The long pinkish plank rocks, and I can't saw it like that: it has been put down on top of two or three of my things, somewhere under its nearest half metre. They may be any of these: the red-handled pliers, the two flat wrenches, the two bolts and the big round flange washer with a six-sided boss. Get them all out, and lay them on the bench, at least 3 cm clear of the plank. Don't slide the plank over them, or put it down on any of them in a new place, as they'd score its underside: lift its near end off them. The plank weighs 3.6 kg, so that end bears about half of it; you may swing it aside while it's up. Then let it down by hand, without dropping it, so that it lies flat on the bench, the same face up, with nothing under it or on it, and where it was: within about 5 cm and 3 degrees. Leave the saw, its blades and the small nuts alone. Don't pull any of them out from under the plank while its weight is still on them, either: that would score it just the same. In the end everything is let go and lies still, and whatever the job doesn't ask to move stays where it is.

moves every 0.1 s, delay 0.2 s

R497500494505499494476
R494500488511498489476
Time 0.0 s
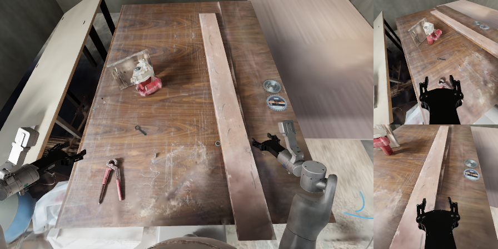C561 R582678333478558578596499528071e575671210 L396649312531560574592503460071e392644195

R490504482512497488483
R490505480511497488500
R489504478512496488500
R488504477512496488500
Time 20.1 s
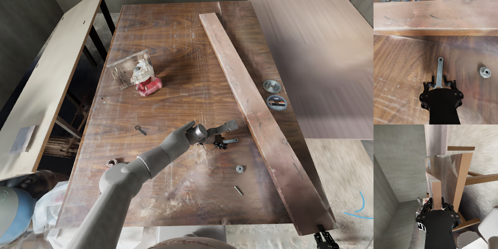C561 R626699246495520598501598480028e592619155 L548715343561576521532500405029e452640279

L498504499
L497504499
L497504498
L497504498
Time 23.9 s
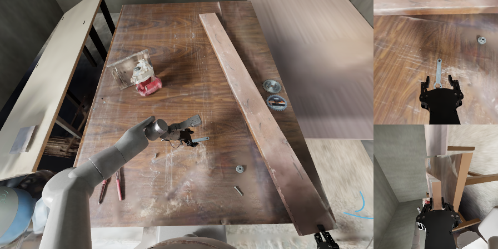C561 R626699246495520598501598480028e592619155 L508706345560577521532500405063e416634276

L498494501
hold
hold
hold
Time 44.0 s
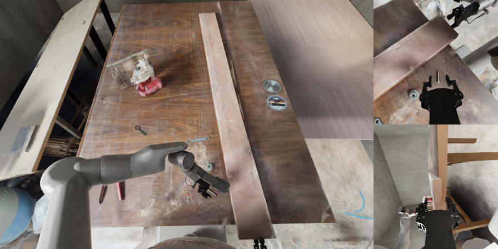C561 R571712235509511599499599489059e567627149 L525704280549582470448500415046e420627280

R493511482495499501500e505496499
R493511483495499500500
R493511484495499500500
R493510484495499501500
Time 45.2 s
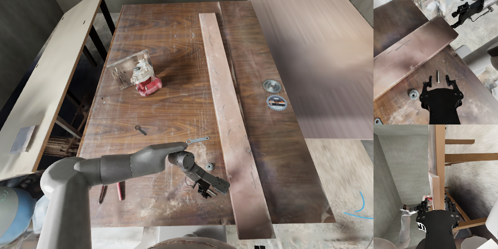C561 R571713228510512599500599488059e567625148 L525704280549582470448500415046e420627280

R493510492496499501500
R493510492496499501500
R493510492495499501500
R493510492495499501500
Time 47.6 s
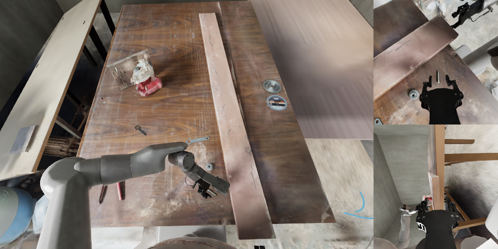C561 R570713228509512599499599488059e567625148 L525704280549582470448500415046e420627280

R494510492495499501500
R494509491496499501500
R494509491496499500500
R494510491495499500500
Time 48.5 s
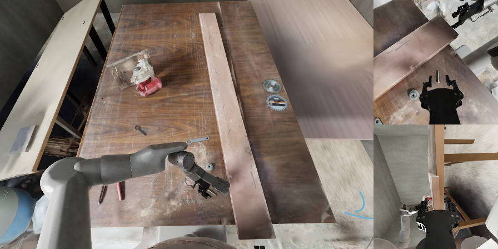C561 R570713228510512599499599488059e567625148 L525704280549582470448500415046e420627280

done
